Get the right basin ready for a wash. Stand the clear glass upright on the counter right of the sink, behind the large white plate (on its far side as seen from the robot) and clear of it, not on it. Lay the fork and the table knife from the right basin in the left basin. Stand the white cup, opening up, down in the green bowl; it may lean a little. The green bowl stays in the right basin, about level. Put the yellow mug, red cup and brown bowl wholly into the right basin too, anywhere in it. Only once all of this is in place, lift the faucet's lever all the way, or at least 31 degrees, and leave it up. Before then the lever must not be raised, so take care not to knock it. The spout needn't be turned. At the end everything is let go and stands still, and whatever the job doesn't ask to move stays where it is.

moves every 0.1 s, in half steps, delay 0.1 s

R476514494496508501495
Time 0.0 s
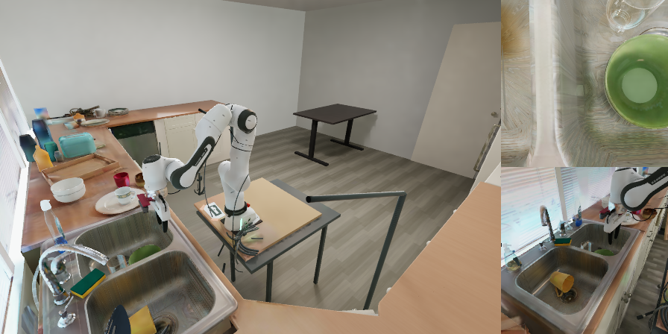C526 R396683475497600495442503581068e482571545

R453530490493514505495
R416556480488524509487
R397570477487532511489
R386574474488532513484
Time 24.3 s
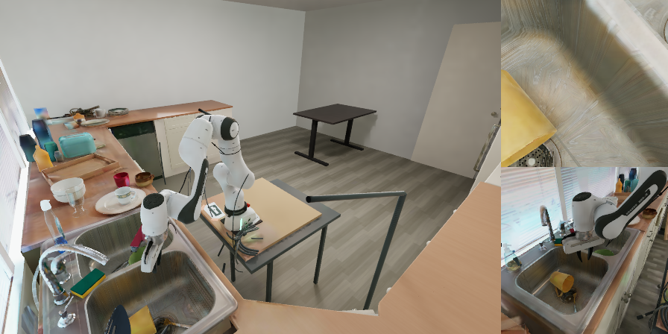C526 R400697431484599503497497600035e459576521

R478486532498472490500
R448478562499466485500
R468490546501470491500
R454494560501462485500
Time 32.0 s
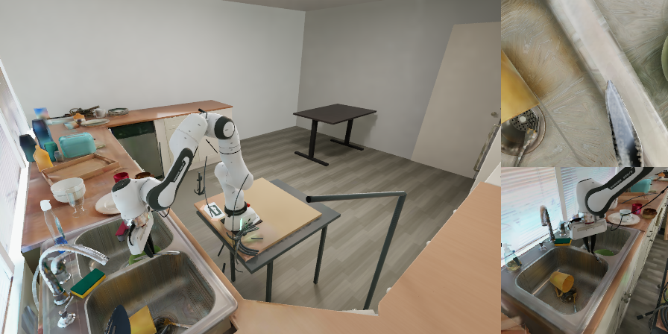C526 R397691439514599497490504599016e456576524

R578580428498524501490
R562604432498516501490
R536628448497510499490
R526632454
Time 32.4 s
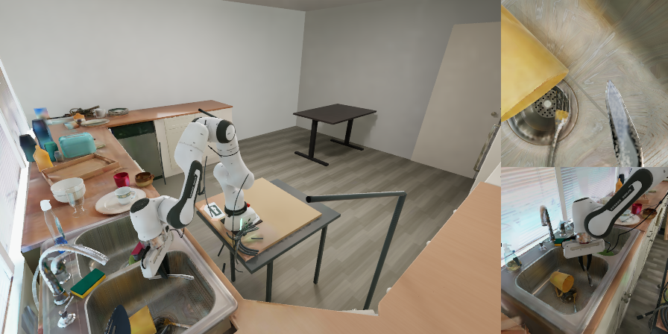C526 R413708425513599494506505600016e454580515

R519628459
R520626456
R510606471
R503588484
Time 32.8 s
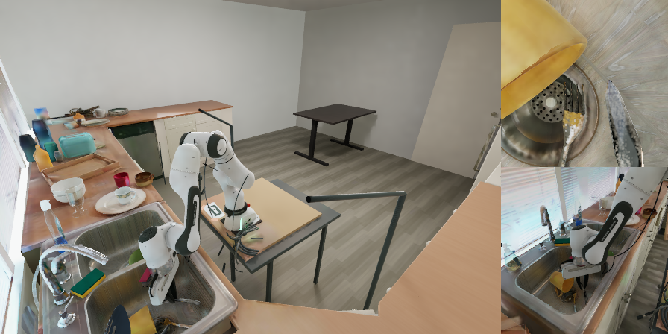C526 R418735417514599494507505600016e446591500

R494552496
R497534497
R497516497500500500514
R497508499500500500507
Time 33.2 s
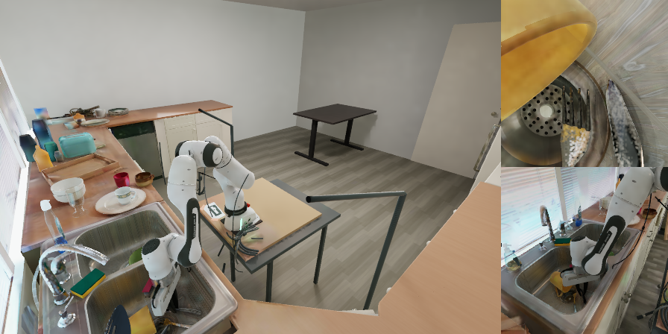C526 R418745416513599493508506600017e442598494

R497504499
hold
hold
hold
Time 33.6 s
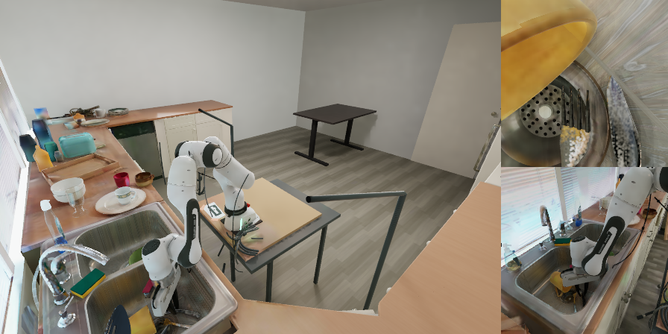C526 R418746416513599493508506600023e443598494

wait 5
R497468499503494503500
R494436500506488504500
R481420501513464517500
R468432506519444529500
R458452503520438537506
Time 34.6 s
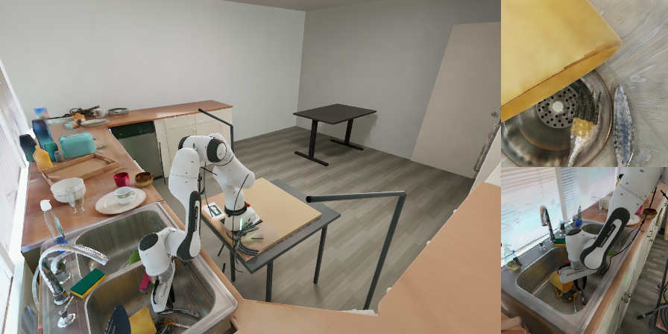C526 R415734416506600500488500599023e447593497

R459450498517438539506
R456444502508442540507
R461448504506444538500
R474464505500458528500
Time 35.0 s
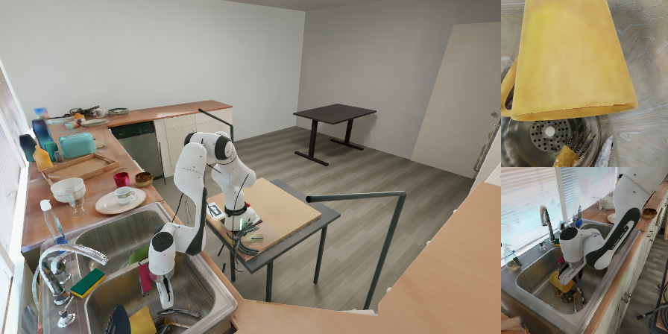C526 R406724415476597506448482583030e453590498

R478472504497470520500
R487484505498486511500
R498494505
R504498500
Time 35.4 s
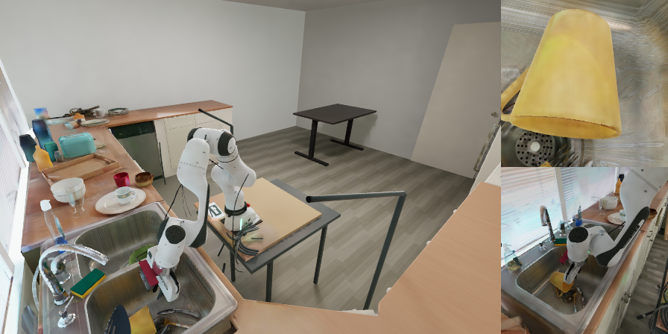C526 R402720415464593500436475573031e456587501

hold
R497498503
hold
hold
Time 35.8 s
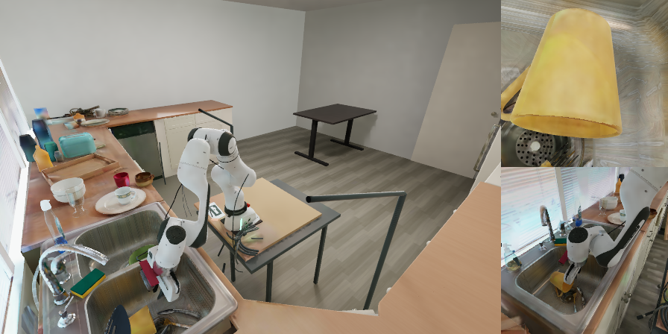C526 R403719415464593501436475573031e456587500

hold
R481518490501498497500
R462538478
R450566476
R458578479
R473566491
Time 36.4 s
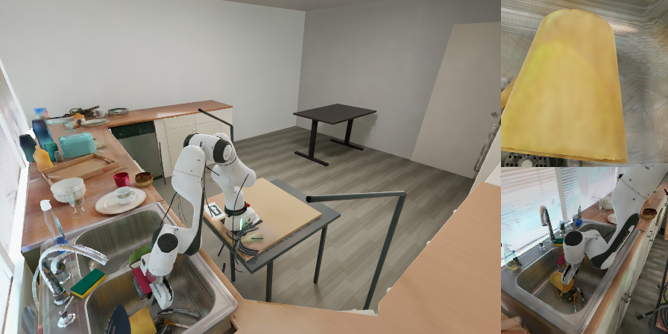C526 R396728413465594501436475572031e452593495

R476554494
R486528497500498500469
R494510496500498500469
R499496496500500500482
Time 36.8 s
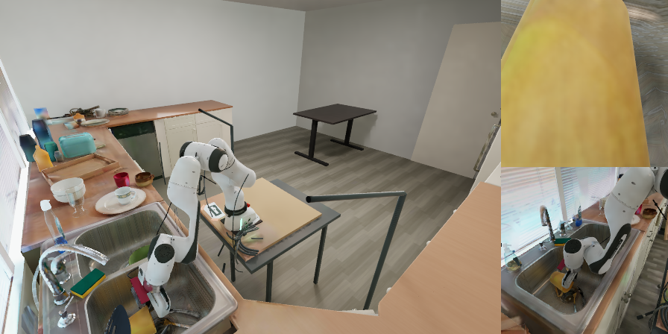C526 R392737412465594501435475572015e448599490

R501502502500500500489
R499504503500500500489
R499504503502500499489
R501474502
